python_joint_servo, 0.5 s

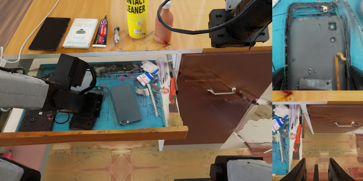R joints -2 65 70 -63 -1 -2, 274 -225 249, 53 0 -85, 0 -100 0, 28. L joints -22 81 27 -7 -5 -9, 271 127 16, 48 -9 -87, -20 -98 -1, 77. Camera -92 -30 545, 62 0 -79, -3 -100 -2
right.servo_j([-0.031, 1.132, 1.224, -1.108, -0.015, -0.027])
right.gripper.move(0.028)
left.servo_j([-0.384, 1.420, 0.463, -0.114, -0.088, -0.153])
left.gripper.move(0.077)

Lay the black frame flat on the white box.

left.servo_j([-0.382, 1.234, 0.655, -0.492, -0.087, -0.152])
left.gripper.move(0.036)
